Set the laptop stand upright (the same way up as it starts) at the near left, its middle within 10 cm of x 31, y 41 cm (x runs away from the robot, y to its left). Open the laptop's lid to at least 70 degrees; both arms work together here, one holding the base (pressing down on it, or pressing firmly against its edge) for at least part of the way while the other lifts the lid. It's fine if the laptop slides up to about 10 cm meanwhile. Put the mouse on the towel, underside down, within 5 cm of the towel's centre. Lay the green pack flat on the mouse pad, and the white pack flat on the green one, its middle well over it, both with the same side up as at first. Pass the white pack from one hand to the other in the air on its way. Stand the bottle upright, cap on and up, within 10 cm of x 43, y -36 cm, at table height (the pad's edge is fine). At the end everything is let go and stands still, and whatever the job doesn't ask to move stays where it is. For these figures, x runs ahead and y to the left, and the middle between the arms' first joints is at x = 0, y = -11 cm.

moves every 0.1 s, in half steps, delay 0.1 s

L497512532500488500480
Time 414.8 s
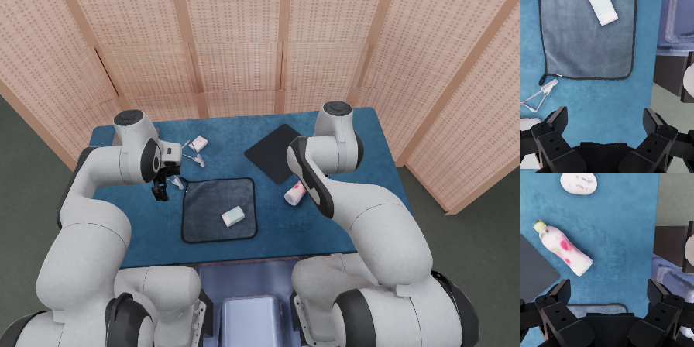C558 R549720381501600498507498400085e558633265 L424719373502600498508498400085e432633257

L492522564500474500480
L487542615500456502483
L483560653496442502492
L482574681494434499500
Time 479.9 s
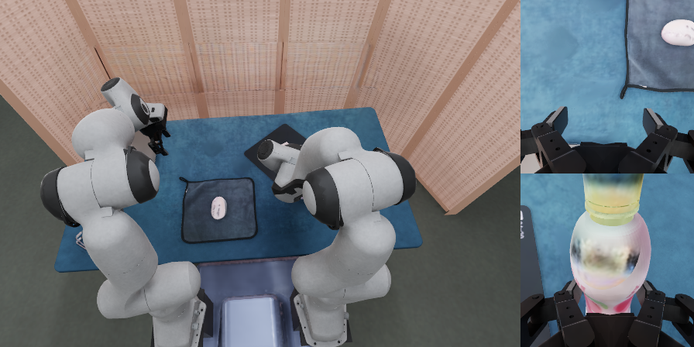C558 R550765408557581517542490410060e548629325 L408743434528596502507500400085e421634327

R497508508546516440490
R492538515530510459490
R490562521518504478490
R490562525507502491490
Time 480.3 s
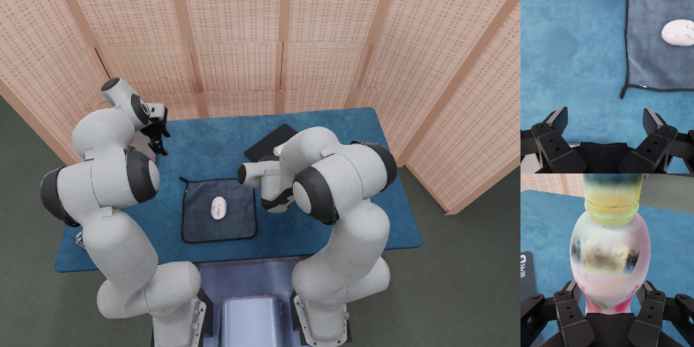C558 R550765406578556527533499405060e543633332 L408743434528596502507500400085e421634327

R495552526505500494490
R495536526
R496524524
R496516520
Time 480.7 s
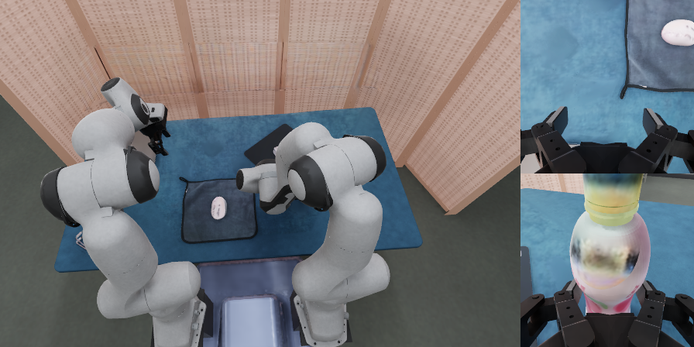C558 R550771407579556526531500405060e542636339 L408743434528596502507500400085e421634327

R496510518
R496506518
R496506518
R497506512500496496525
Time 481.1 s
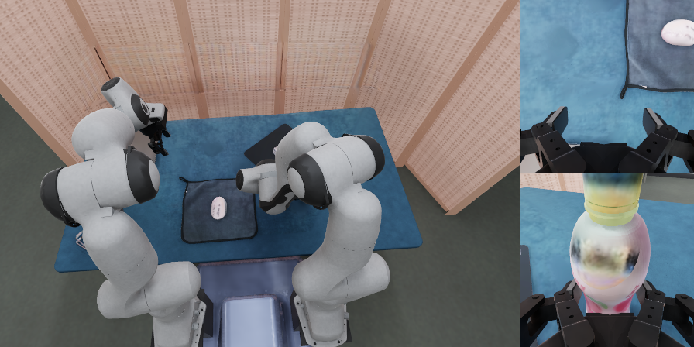C558 R550772407579556526531500405060e542637340 L408743434528596502507500400085e421634327

R497506506500498496525
R496506502500498498525
R498504502500498498519
R498502502500498498510
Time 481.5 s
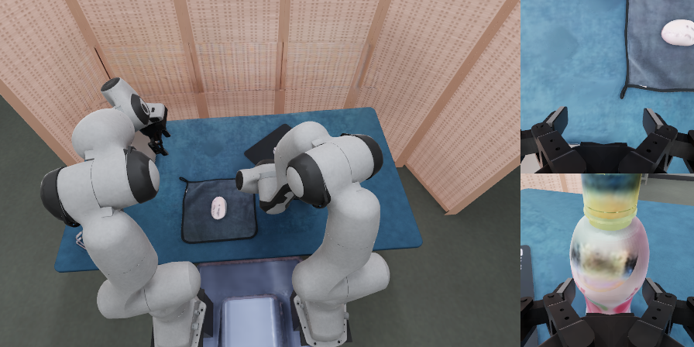C558 R550773408579555527532500405079e542637341 L408743434528596502507500400085e421634327

hold
hold
R498504502
hold
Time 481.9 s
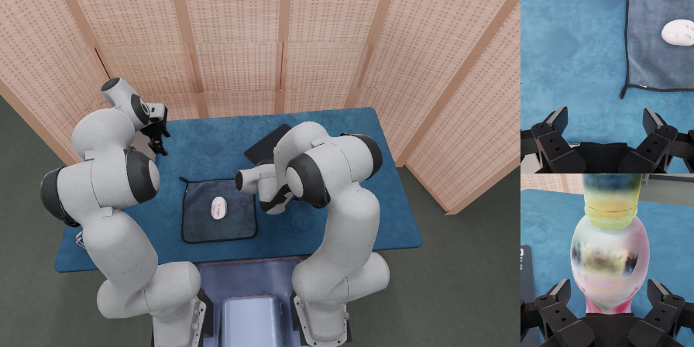C558 R550773408580554527533500406085e541638341 L408743434528596502507500400085e421634327

hold
hold
hold
hold
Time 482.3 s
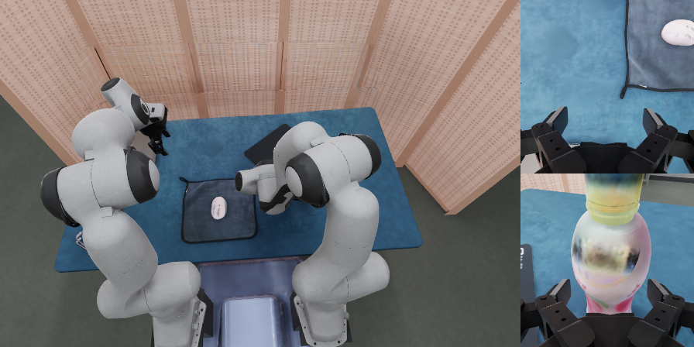C558 R550773408580554527533500406085e541638342 L408743434528596502507500400085e421634327

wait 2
R473480489 L471510505500500502460
R448462481 L443520510500500504460
R401438466500498500500 L398538520501500510460
R366418457500494500500 L362556531501500514460
